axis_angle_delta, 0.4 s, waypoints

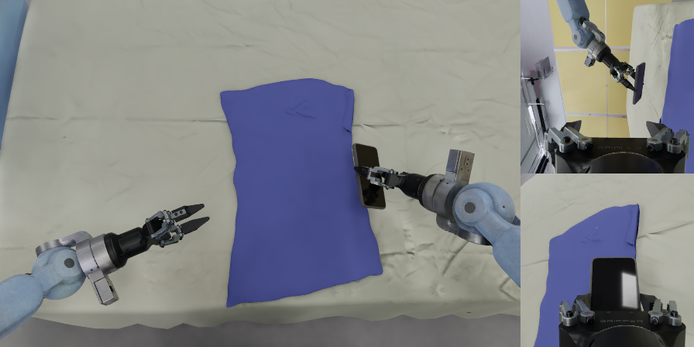R 548 -264 109, 52 47 -71, 3 -85 -53, 71. L 432 90 212, 37 -93 1, 0 -1 -100, 91. Camera 169 -9 1122, 35 -1 -94, -3 -100 0

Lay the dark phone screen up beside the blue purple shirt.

right position: 1.8 -8.6 -5.4; rotation: -1.00 -0.03 0.03 28.2; gripper: 3.0
left position: -1.1 2.5 -0.2; rotation: 0.49 0.83 0.26 0.3; gripper: 9.2
